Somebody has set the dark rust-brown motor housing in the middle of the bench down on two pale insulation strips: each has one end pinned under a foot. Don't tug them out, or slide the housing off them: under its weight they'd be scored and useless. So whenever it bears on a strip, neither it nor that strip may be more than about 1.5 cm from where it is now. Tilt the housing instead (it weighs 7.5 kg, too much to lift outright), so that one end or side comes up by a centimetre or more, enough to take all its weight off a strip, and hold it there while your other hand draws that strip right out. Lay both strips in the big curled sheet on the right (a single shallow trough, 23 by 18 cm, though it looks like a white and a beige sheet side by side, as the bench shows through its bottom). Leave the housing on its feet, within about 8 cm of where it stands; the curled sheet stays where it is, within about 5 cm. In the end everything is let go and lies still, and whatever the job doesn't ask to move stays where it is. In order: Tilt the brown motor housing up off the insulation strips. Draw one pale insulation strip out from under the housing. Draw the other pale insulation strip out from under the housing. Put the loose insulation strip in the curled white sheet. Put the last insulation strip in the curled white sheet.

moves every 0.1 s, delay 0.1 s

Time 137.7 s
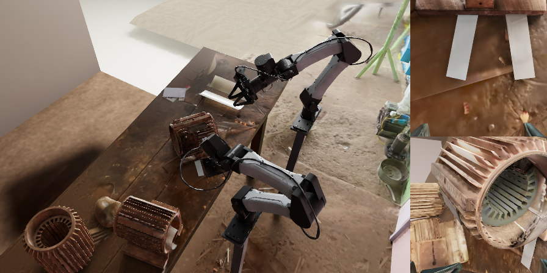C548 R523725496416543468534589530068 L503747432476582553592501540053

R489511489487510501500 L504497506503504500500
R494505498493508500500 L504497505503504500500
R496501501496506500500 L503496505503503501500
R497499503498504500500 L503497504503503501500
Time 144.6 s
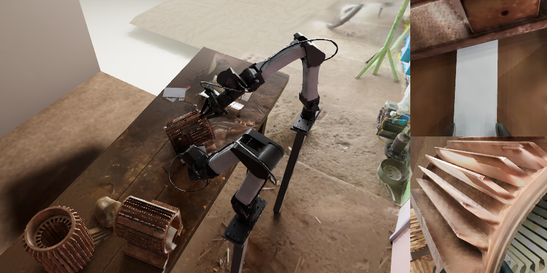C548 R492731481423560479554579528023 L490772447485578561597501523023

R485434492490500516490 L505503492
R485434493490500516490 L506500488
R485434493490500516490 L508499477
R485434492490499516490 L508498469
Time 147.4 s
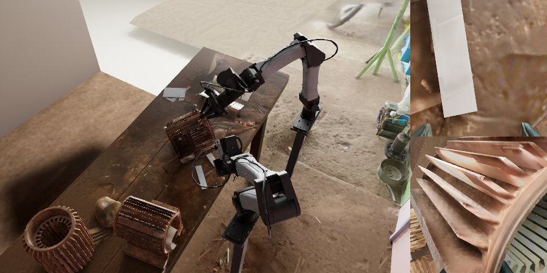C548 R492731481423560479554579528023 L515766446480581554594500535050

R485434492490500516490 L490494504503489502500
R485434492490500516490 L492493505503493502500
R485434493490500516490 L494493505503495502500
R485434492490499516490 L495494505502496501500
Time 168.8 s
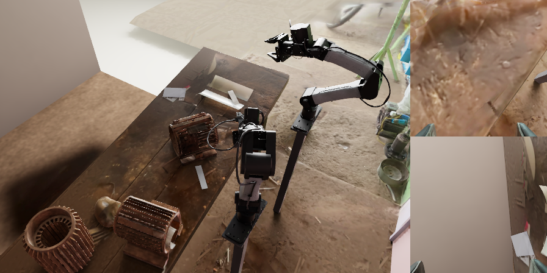C548 R566703565436536567527593476059 L534758472491581558599501515046

L459497438502498500500
L460498439502500501500
L462499443502503501500
L464500446502506501500
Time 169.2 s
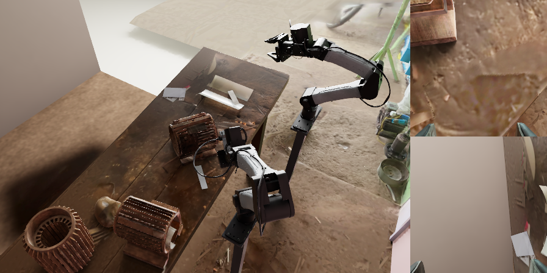C548 R566703565436536567527593476059 L516758448483581556596500529046

L469504455503510501500
L474507464504514502500
L480509475505517503500
L483510481505518503500
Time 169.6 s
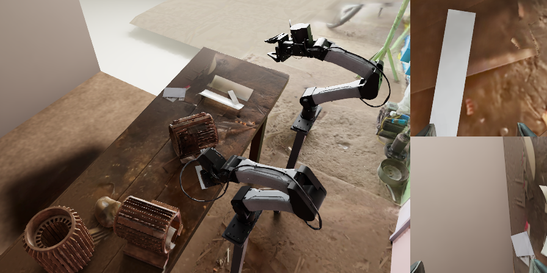C548 R566703565436536567527593476059 L501761429479582553592499538046

L489506490505517503500
L491501498505515505500
L493494504505512507500
L494490507505509507500
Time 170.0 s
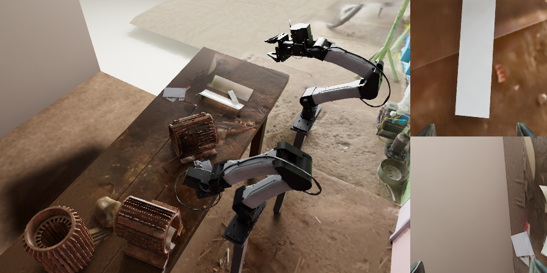C548 R566703565436536567527593476059 L497767422487583555595495530046

L496489507505507505500
L496490507504505504500
L496491506504504503500
L496491506504503503500
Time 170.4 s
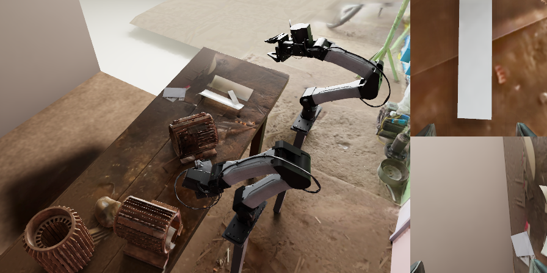C548 R566703565436536567527593476059 L497767423487582556596497526046

L496491505503502503500
L496493504502501502500
L496495502
L498497501
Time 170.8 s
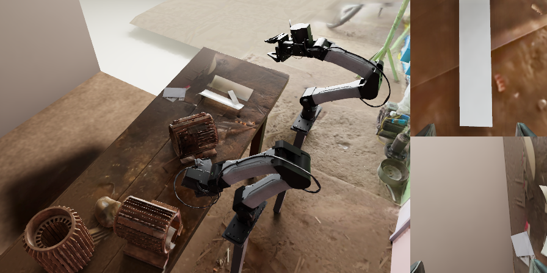C548 R566703565436536567527593476059 L496765424487580559597498524046

hold
hold
hold
L499503504
L498507507
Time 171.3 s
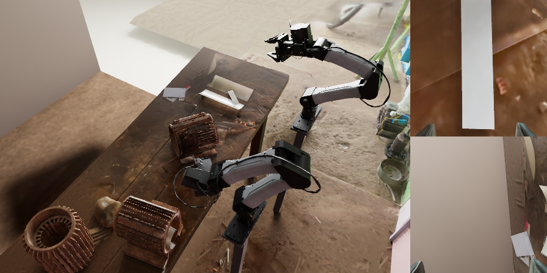C548 R566703565436536567527593476059 L496764424486579559597499524046

L499514513
L502522516498498496500
L508529512497496493500
L511532505495494491500
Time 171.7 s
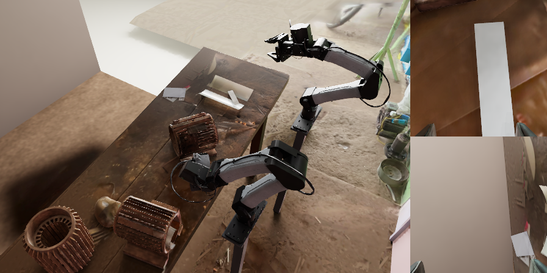C548 R566703565436536567527593476059 L491764431483576563598506520046

L511529498495494491500
L510525495495494492500
L510520493495495494500
L510517493496496494500
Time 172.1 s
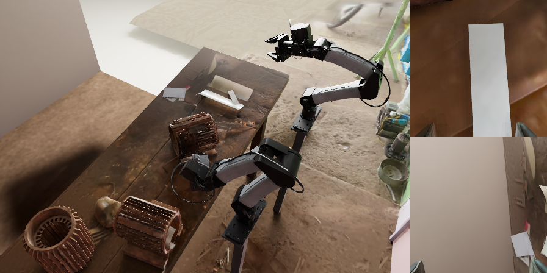C548 R566703565436536567527593476059 L492769433484577562598503522046

L509515493496497495500
L509514493496497495500
L509513493496497496466
L509513493496497496466
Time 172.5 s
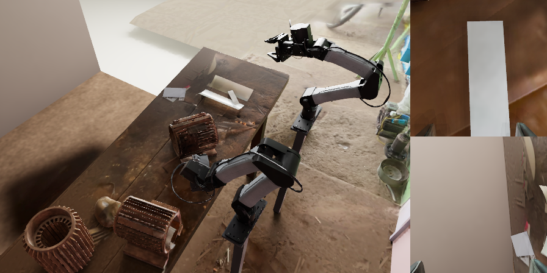C548 R566703565436536567527593476059 L492770433484577562597502523038

L507511494497498497483
L503506496498499498500
L502504498
L502503498
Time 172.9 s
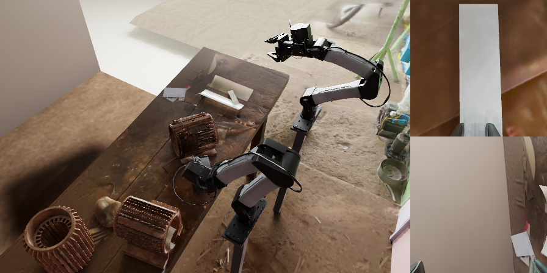C548 R566703565436536567527593476059 L494772432485579560597500524012

L502503498
L502503498
L502503498
L501503498
L501503498
L501502498
L502503498
L501502498
L502502498499499499526
L503501498499499499526
L503502498499500499513
L504501499
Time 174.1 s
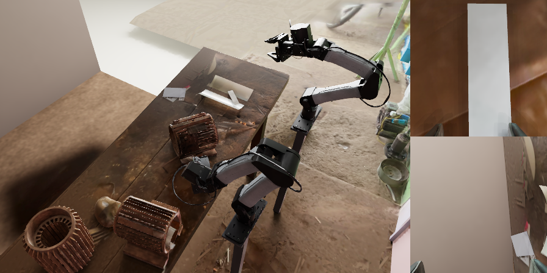C548 R566703565436536567527593476059 L493772432485579560597500525037

L504501499
L504501499
L504501499
L504501499
L503501499
L502501499
hold
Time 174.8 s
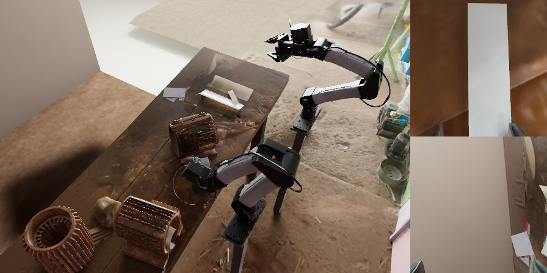C548 R566703565436536567527593476059 L494772432485579560597499525037

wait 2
L501497500
L501493500
L501493501500500501507
L499491503500500502507
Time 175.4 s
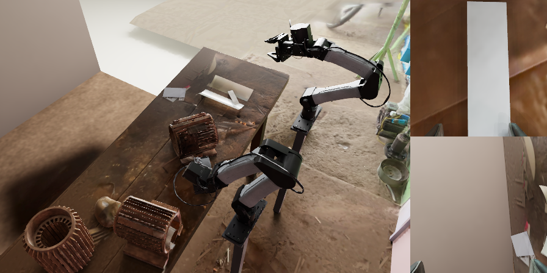C548 R566703565436536567527593476059 L496772431487580559597497525039

L498493504501500503505
L497494505502499503500
L495496505502499503500
L494498505502498502500
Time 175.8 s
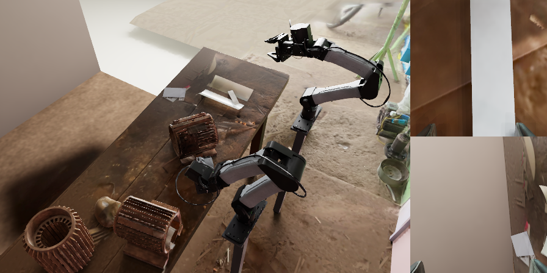C548 R566703565436536567527593476059 L498772431488581557597498523045

L493499504502498502500
L494501504502498501500
L495500503
L496500502
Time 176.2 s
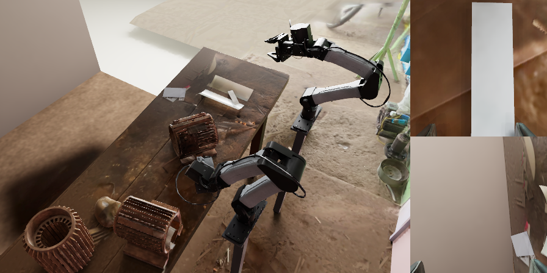C548 R566703565436536567527593476059 L497772432486580558597500523045

L497500501
L497500501
L497500501
L497500501
L497500502
L497500501
L497500501
L497499502
L497499502501498499495
L497499501501498499495
L497499502501498499494
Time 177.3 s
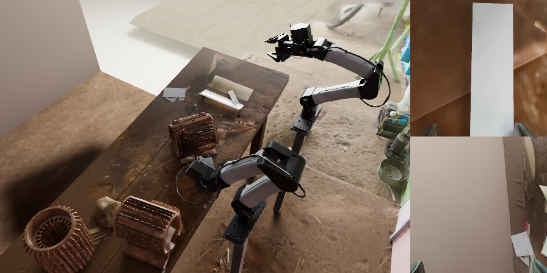C548 R566703565436536567527593476059 L497772432486580558597500523043

L497499502501498499494
L497499501501498499494
L498499501501498499494
L499499501501499499494
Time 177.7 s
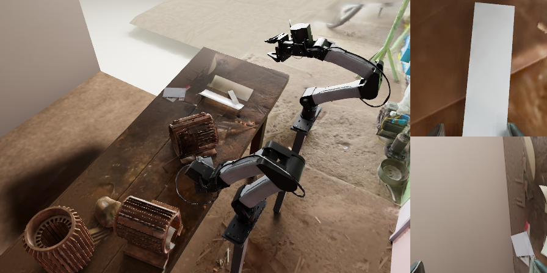C548 R566703565436536567527593476059 L496772432485580558597500524034

L499499501501499499494
L499499501501499499494
L499500501501500499494
L500499501501500499494
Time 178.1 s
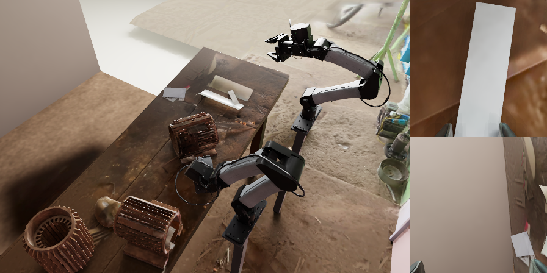C548 R566703565436536567527593476059 L496772432485580559597500525026

L500499501501500500494
L500498501501500500495
L500499501501500500495
L500500501500500500507
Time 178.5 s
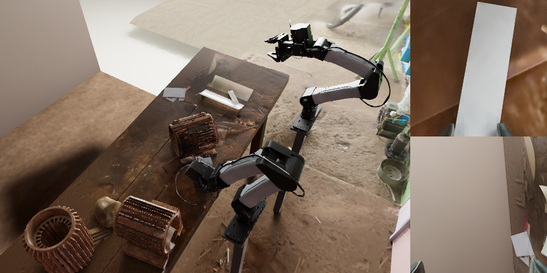C548 R566703565436536567527593476059 L496772432485580559597500525024

hold
hold
hold
L501493500
L502488500
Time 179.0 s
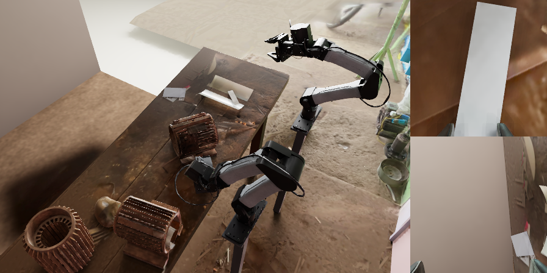C548 R566703565436536567527593476059 L496772432485580559597500525024

L501483501
L497479503502501503500
L492480506503501505500
L487481508504501508500
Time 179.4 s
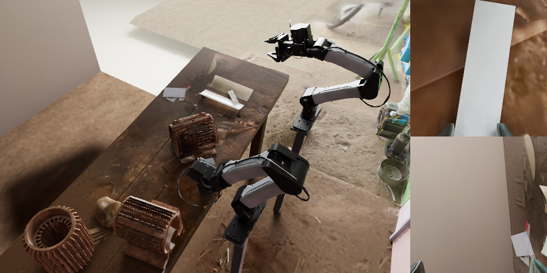C548 R566703565436536567527593476059 L501772430491582556596494525024

L485482508504501508500
L486482508504501508500
L486483508503501508500
L486483508503501508500
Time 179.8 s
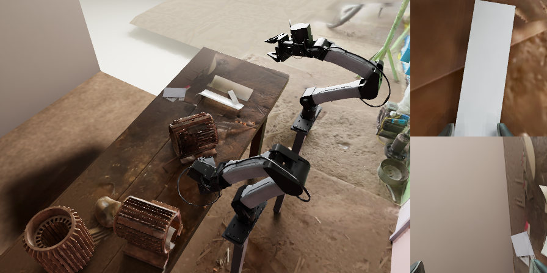C548 R566703565436536567527593476059 L500771430490582557597494525024

L489486506503501506500
L493492503502500504500
L497496502
L498498501
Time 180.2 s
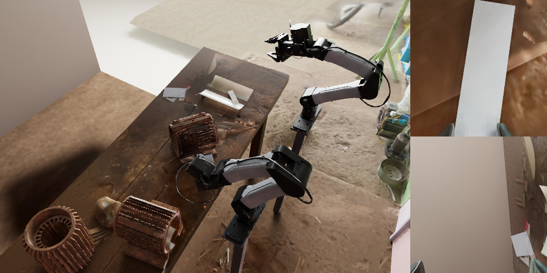C548 R566703565436536567527593476059 L498768432486580558597498525024

hold
hold
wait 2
L506499504500502500500
L512499508500503499500
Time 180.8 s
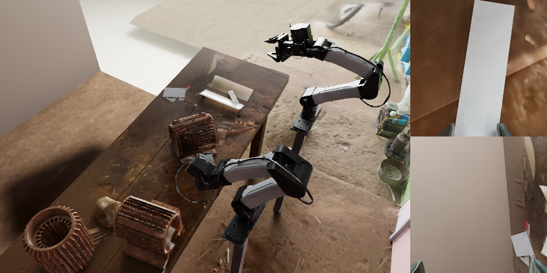C548 R566703565436536567527593476059 L497767432485579559597500524024

L529497517499506499500
L542497523498508498500
L551499532498507497500
L553504535496503496500
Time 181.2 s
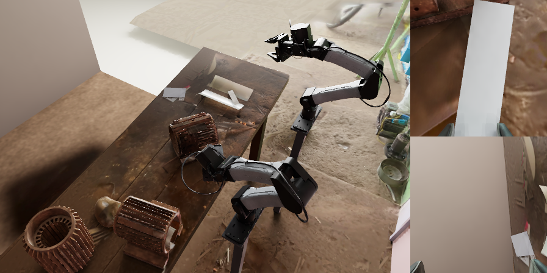C548 R566703565436536567527593476059 L508763442492577564600503509024

L547509541494496496500
L538511545493490496500
L530509550494487498500
L527506554495487499500
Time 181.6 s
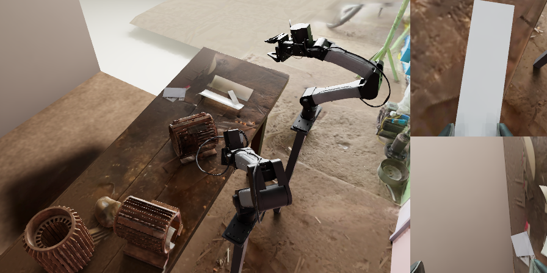C548 R566703565436536567527593476059 L528764459503578562600500496024

L523500560498488501500
L520500563498489501500
L508497567499489502500
L498495570499489502500
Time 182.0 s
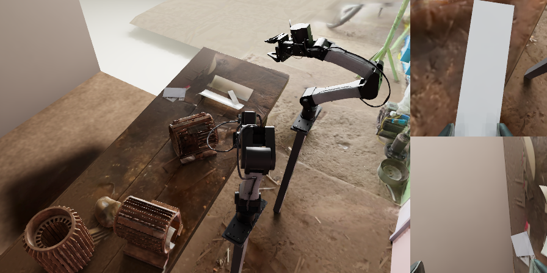C548 R566703565436536567527593476059 L539763480501580560600498500024

L487493570499490502500
L482494569498491502500
L477498568498491502500
L472501569498490502500
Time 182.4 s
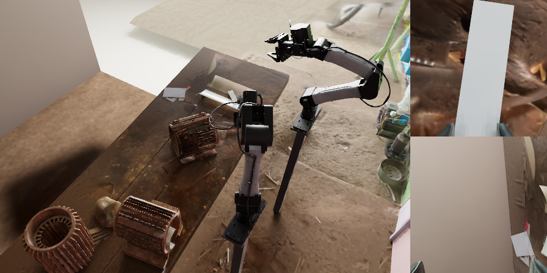C548 R566703565436536567527593476059 L539759506498579561600498507024

L470506568498490503500
L469509568498490503500
L468511567498490502500
L467512568498490502500
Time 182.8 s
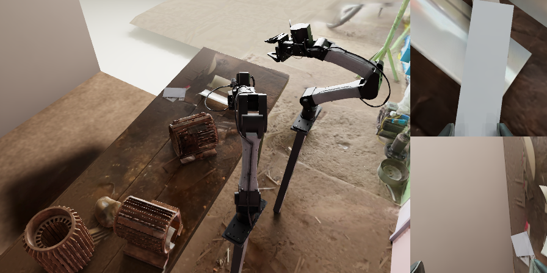C548 R566703565436536567527593476059 L533757531493579561599498514024

L467514564498490502500
L469516560498491502500
L475528543498492502500
L479538530500493502500
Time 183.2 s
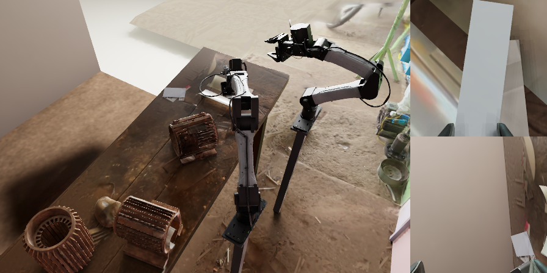C548 R566703565436536567527593476059 L525758554489580559598498520024

L484541512498495502500
L487538502496496502500
L488527496496496502500
L488517496497496502500
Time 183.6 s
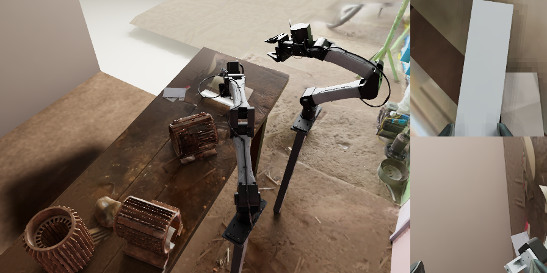C548 R566703565436536567527593476060 L524766560488579560597498522024

L488515496497496502500
L488516495496496502500
L488516494496496502500
L488516495496496502500
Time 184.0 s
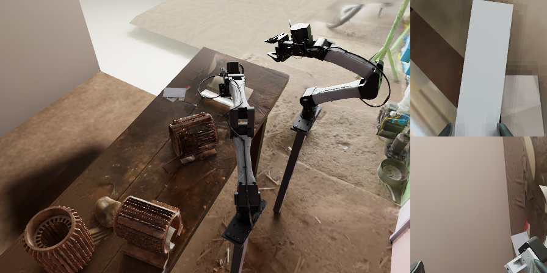C548 R566703565436536567527593476060 L524766560488579561597498523024

L490515495496497502500
L493514496497498501500
L497508498
hold
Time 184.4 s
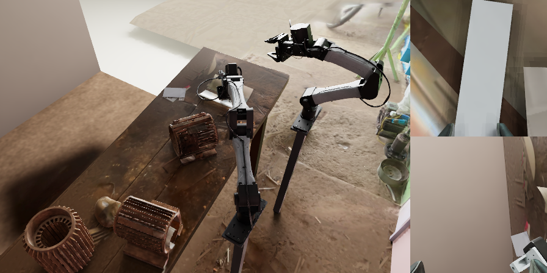C548 R566703565436536567527593476060 L521770559485580558597500525024

hold
hold
L501501500500500500515
L501501499500500500515
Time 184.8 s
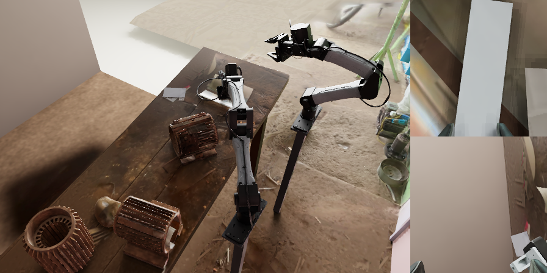C548 R566703565436536567527593476060 L521770559484580558597500526027

L501499499500500500508
L501493499
L501494499
L501494499
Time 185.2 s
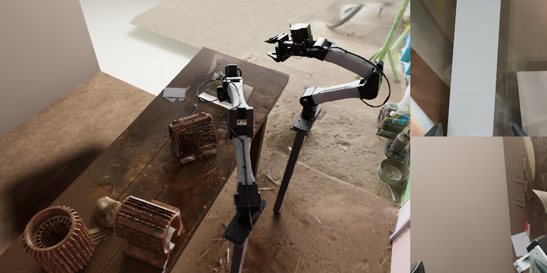C548 R566703565436536567527593476060 L521772559484580557597501526037

L501488498
L501483496
L502468492
L502454488
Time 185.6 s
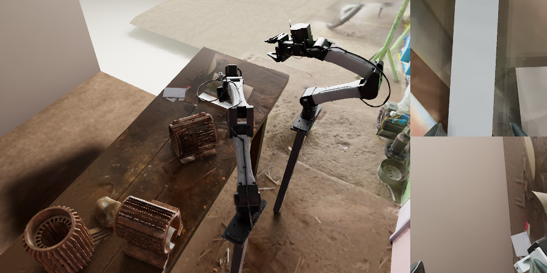C548 R566703565436536567527593476060 L521772557484582555597501526037

L503438480504500500500
L504427474506500500500
L505426467507501500500
L506432463507501500500
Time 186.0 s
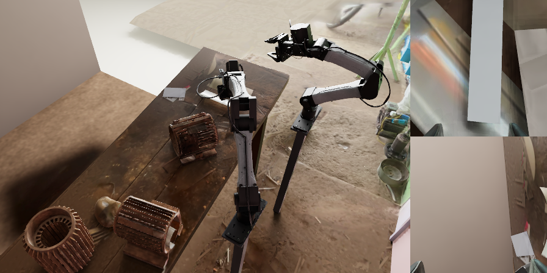C548 R566703565436536567527593476060 L521758547484584552596502526037

L506447466506501500500
L505460472504500500500
L504473483503500500500
L503481490
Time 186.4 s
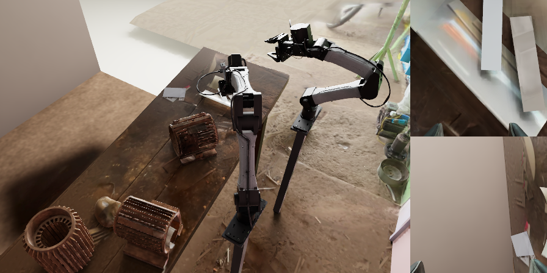C548 R566703565436536567527593476060 L522742535484582556596501527037

L503487496
L503490499
L503490501
L503489501503501501500
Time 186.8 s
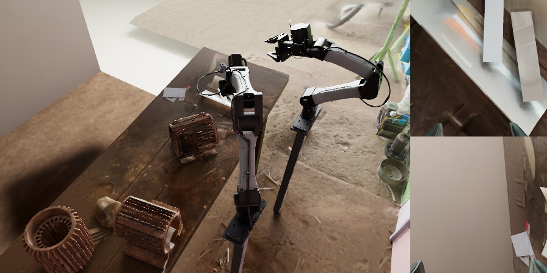C548 R566703565436536567527593476060 L522741533484582555596501527037

L502488502503501501500
L503487503504501501500
L503488503503501500500
L503491503
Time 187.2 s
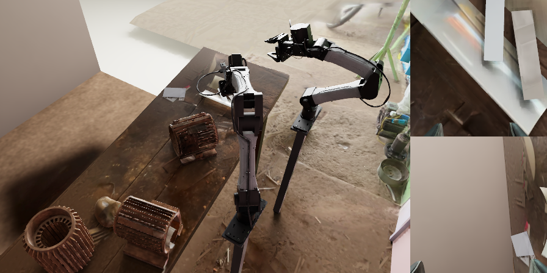C548 R566703565436536567527593476060 L522740532484582556596501527037

L502495503
L502497503
L501497503
L501497503
L501497503
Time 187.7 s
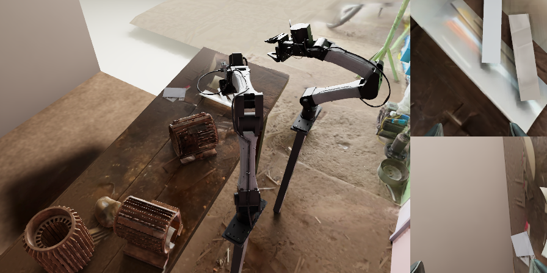C548 R566703565436536567527593476060 L522739533484581556596501527037

L501498502
hold
L500502500
L500503500
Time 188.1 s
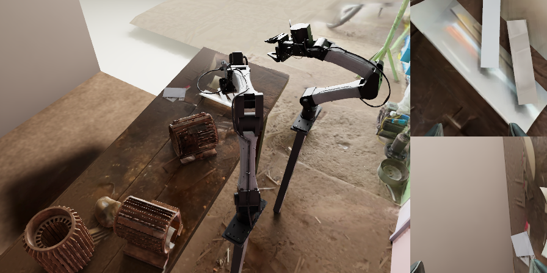C548 R566703565436536567527593476060 L522738533484580558596500527037

L500503500
L500503500
L500503500
L500503500
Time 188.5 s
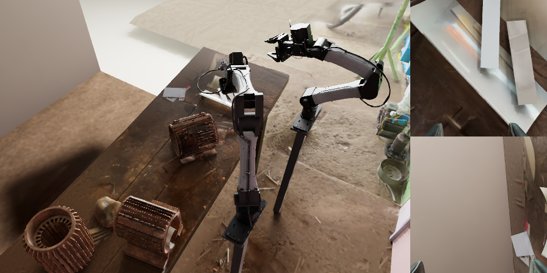C548 R566703565436536567527593476060 L522737533484580558596500527037

L500503500
L500503500
L500503500
L500503500
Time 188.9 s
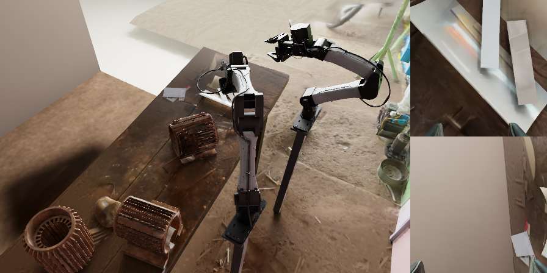C548 R566703565436536567527593476060 L522737533484580558596500527037

L500503500
L500503500
L500503500
L500503500
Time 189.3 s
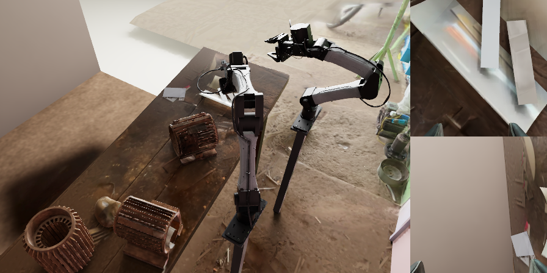C548 R566703565436536567527593476060 L522737533484580558596500527037

L500503500
L500502500
L500502500
L500502500
L500502500
L500502500
done
